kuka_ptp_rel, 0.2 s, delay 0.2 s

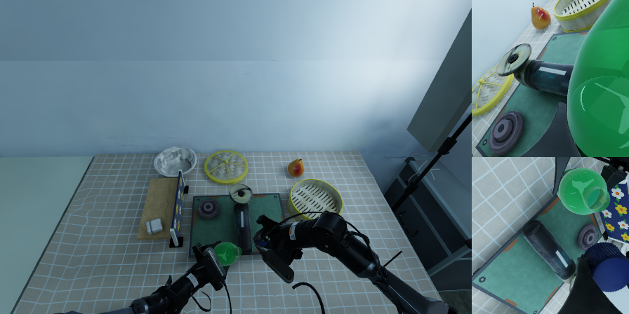R joints 45 74 -82 7 68 -102, 200 -50 292, 33 49 -81, 42 69 59, 32. L joints -53 71 -17 -19 -30 47, 233 61 146, 70 -62 -36, -70 -48 -53, 64. Camera -109 44 925, 70 -4 -71, -4 -100 1

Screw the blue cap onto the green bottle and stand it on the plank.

R: PTP_REL {A1 1.54, A2 1.09, A3 -0.78, A4 -0.74, A5 -0.04, A6 -0.84}
R: GRIP(0.0)
L: PTP_REL {A1 0.04, A2 -0.02, A3 -0.05, A4 0.05, A5 0.08, A6 0.00}
L: GRIP(23.3)
